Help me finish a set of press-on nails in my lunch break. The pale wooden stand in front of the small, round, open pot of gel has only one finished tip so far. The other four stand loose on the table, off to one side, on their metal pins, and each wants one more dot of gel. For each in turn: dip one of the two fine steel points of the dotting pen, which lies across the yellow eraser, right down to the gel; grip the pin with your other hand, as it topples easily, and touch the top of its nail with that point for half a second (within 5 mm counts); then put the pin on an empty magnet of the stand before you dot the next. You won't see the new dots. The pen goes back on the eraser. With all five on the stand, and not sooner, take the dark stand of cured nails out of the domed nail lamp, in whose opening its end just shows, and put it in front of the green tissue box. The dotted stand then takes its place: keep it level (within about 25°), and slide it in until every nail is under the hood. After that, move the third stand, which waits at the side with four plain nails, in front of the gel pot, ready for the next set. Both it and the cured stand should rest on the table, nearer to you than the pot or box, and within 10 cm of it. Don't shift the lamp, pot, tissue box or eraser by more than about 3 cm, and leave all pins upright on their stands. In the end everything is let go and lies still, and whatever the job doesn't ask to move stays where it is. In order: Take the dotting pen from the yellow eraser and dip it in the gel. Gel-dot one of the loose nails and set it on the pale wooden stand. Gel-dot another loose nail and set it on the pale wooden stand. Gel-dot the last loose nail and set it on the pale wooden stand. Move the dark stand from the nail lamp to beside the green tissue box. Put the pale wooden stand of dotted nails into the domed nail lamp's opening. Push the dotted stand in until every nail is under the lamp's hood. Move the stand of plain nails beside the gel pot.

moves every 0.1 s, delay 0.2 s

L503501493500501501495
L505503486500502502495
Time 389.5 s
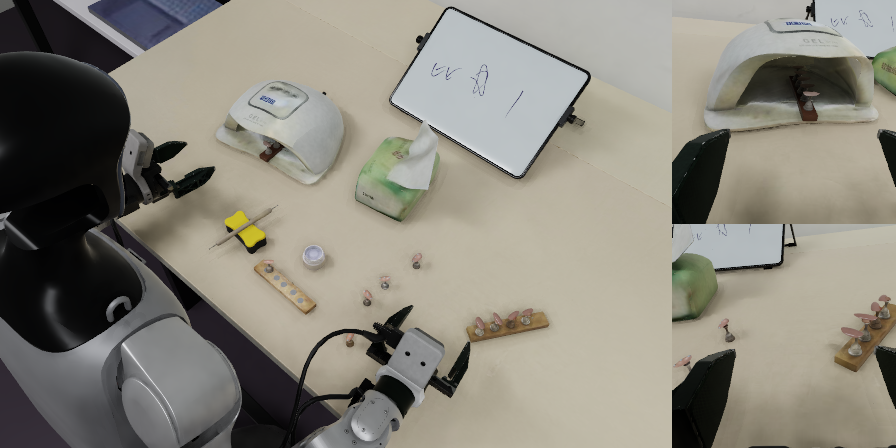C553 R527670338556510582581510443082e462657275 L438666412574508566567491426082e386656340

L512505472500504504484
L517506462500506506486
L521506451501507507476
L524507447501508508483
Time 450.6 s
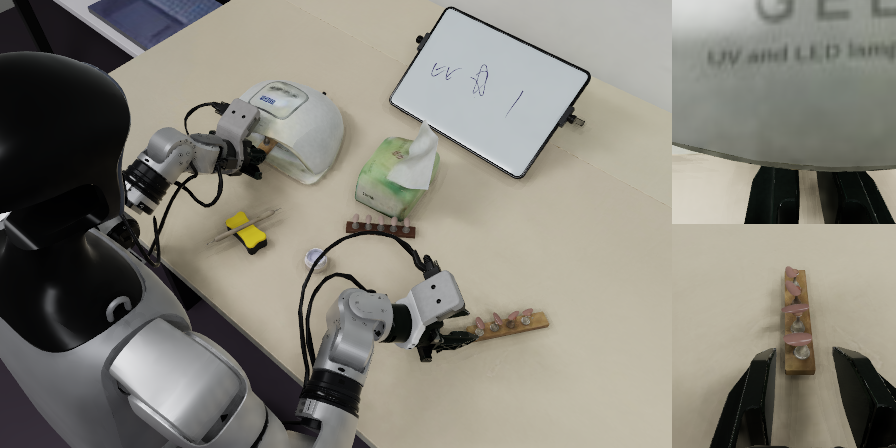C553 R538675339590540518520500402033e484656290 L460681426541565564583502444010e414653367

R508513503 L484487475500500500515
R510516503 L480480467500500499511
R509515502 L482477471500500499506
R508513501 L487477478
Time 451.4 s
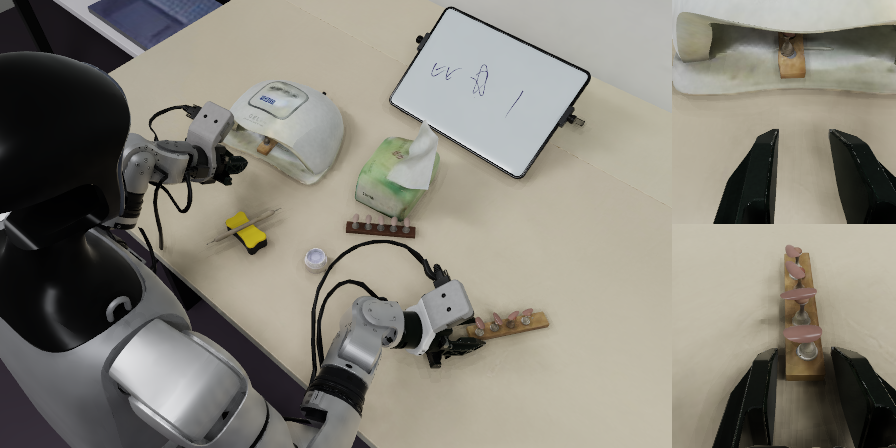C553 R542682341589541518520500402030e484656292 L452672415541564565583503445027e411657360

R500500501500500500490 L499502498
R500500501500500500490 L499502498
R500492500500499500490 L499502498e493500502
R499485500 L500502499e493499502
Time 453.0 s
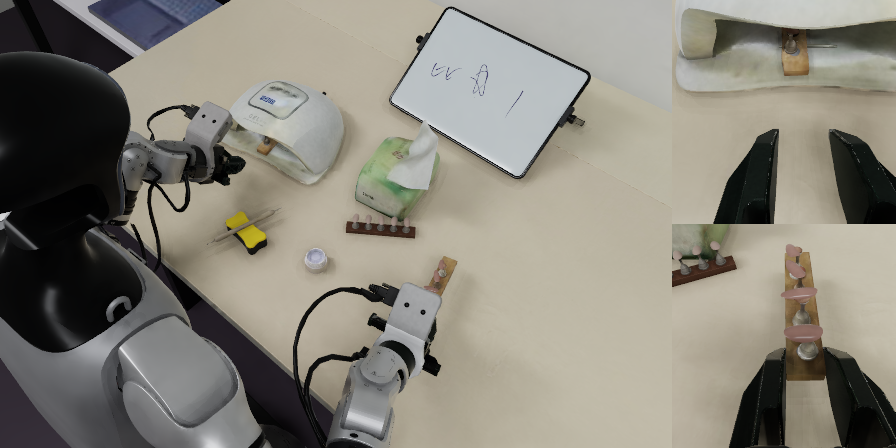C553 R521671344538543582590500457021e489638266 L452672415541564565583503444027e408656362

R475495501501467498490 L498500501
R475496500500466498490
R473498500500466499490
R473500499499466499490 Le493498503
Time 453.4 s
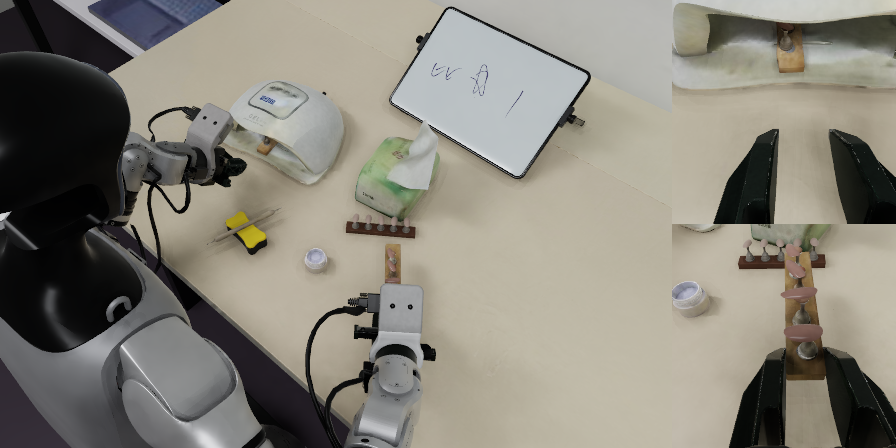C553 R511670346501541591600501499021e491634265 L452672414541565564583502444027e407656362

R473501499499466500490 Le492498504
R473503497499466500490 L501501499
R470506499499468500490 L502502497
R466509502498468500490
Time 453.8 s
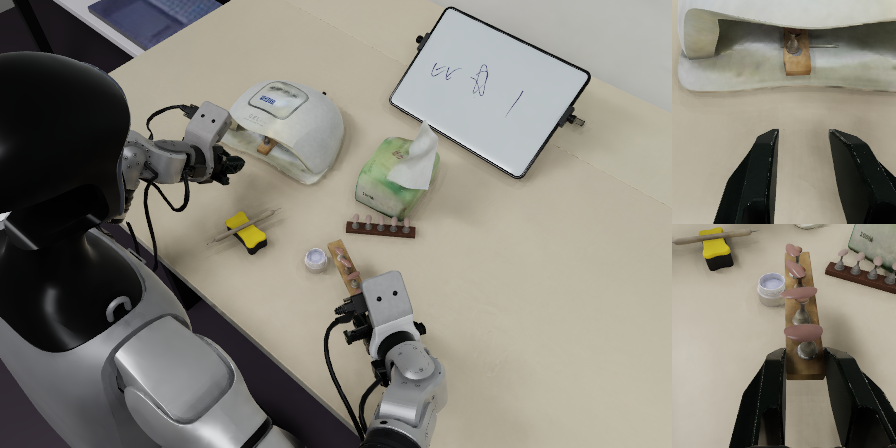C553 R500668348462541583591500541021e495634271 L451672415541564565583503445027e406656363

R466516510498479500490
R468523515498489501490
R479528512498497501490
R491529509 Le493497504
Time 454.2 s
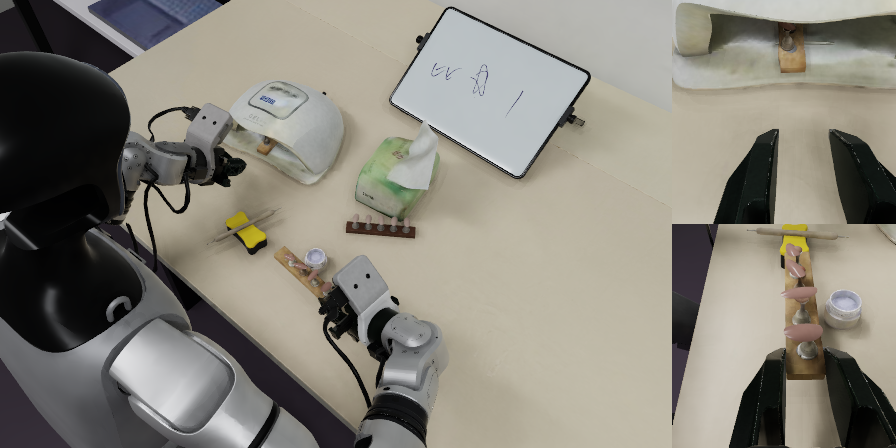C553 R488671351436541565571499570021e498639279 L451672414541565564583502444027e405656363

R500524503 Le492497504
R502517502
R504508501
R503503501
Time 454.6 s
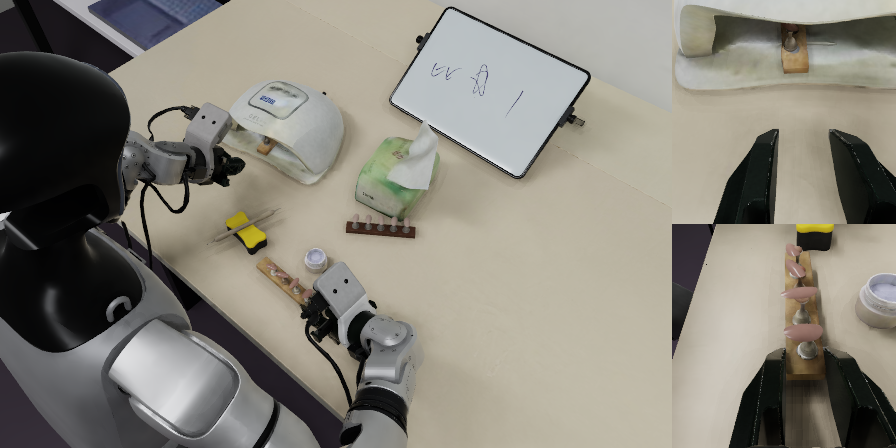C553 R483681354434542563569501572021e496644284 L451672414541565564583503444027e404655363

R503501500 L499499502
R503500500
R503500500
R503500500
